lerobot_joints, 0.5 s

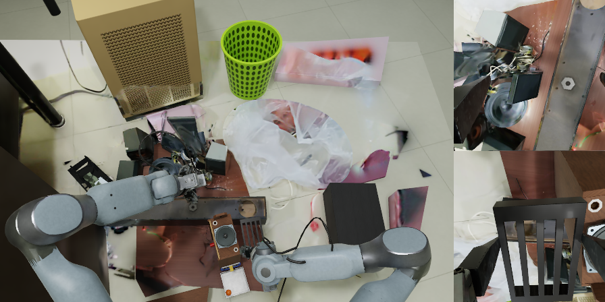R joints 22 46 -86 132 -51 -1 -70, 353 -93 304, 42 8 -90, -19 98 0, 78. L joints -64 -61 125 -103 -84 17 5, 560 131 385, 43 -23 -87, -89 -28 -36, 96. Camera 74 -16 1528, 48 3 -88, 2 -100 -2
{"right_j1.pos": 22.2, "right_j2.pos": 46.3, "right_j3.pos": -86.2, "right_j4.pos": 131.9, "right_j5.pos": -51.4, "right_j6.pos": -0.8, "right_j7.pos": -70.5, "right_grip.pos": 77, "left_j1.pos": -64.2, "left_j2.pos": -61.2, "left_j3.pos": 124.7, "left_j4.pos": -103.0, "left_j5.pos": -84.1, "left_j6.pos": 17.5, "left_j7.pos": 4.7, "left_grip.pos": 95}

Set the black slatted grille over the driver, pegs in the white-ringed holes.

{"right_j1.pos": 22.7, "right_j2.pos": 56.8, "right_j3.pos": -86.1, "right_j4.pos": 132.1, "right_j5.pos": -51.0, "right_j6.pos": -6.4, "right_j7.pos": -74.0, "right_grip.pos": 61, "left_j1.pos": -64.2, "left_j2.pos": -61.2, "left_j3.pos": 124.7, "left_j4.pos": -103.0, "left_j5.pos": -84.1, "left_j6.pos": 17.5, "left_j7.pos": 4.7, "left_grip.pos": 96}
